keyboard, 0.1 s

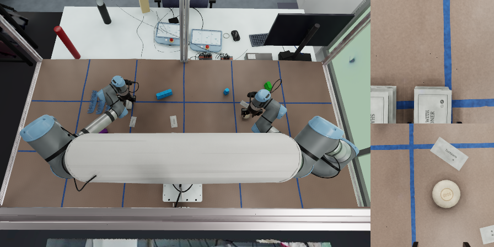R 459 1424 589, 0 100 0, 100 0 -4, 58. L -415 1532 740, 1 100 0, 100 -1 -4, 58. Camera 1564, 1 94 35, 100 -1 0

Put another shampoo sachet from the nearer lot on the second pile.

R> x1 L> d5 r2 s9 q3 x1
